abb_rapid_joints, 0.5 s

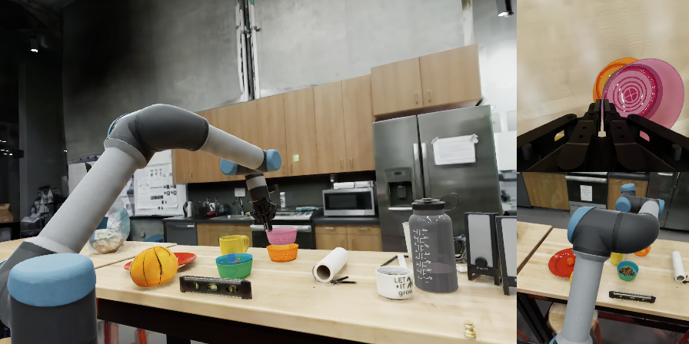R joints -188 -51 64 -102 -103 2, 750 -33 118, -4 -23 -97, -17 -96 23, 3. Camera -287 -539 274, 89 45 5, 46 -89 -8
MoveAbsJ [-188.4,-51.4,63.6,-101.8,-103.3,1.8], vmax, fine, tool0;
g_MoveTo 2.8;

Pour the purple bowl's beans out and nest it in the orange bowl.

MoveAbsJ [-188.3,-49.6,67.6,-107.6,-103.3,1.9], vmax, fine, tool0;
g_MoveTo 0.0;
